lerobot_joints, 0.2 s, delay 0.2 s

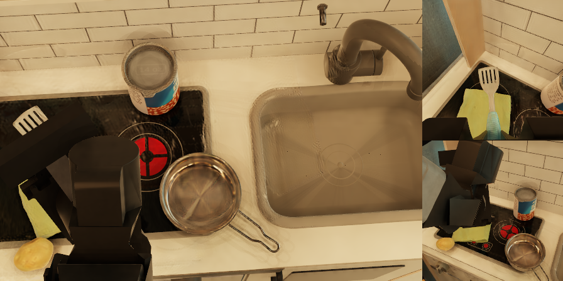R joints -4 93 36 12 -26 -24, 358 34 82, 66 40 -63, 52 -86 1, 16. Camera 180 -101 811, 29 -2 -96, -7 -100 0
{"j1.pos": -4.1, "j2.pos": 93.1, "j3.pos": 35.8, "j4.pos": 12.4, "j5.pos": -26.3, "j6.pos": -24.4, "grip.pos": 22}

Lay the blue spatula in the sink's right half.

{"j1.pos": -5.1, "j2.pos": 91.6, "j3.pos": 37.1, "j4.pos": 8.0, "j5.pos": -26.9, "j6.pos": -25.1, "grip.pos": 0}
